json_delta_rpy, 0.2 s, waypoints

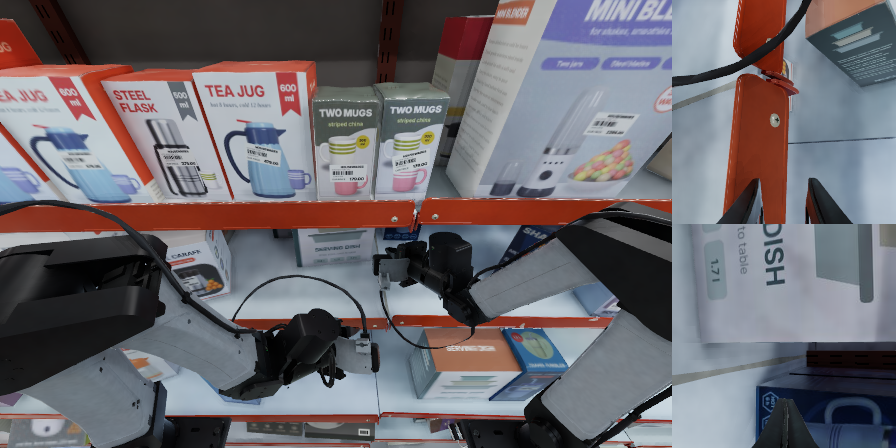R 369 -120 421, 82 46 -33, 37 1 93, 0. L 179 -23 356, 52 -65 -55, -76 -6 -64, 23. Camera -76 12 883, 77 1 -64, 1 -100 -1

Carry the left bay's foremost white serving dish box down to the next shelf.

{"right": {"position": {"x": 4.0, "y": 0.0, "z": -2.4}, "rotation": {"roll": -0.9, "pitch": -0.5, "yaw": -0.1}}, "left": {"position": {"x": 15.1, "y": 25.3, "z": 13.9}, "rotation": {"roll": 1.4, "pitch": -3.1, "yaw": 1.0}, "grip": 0.12}}
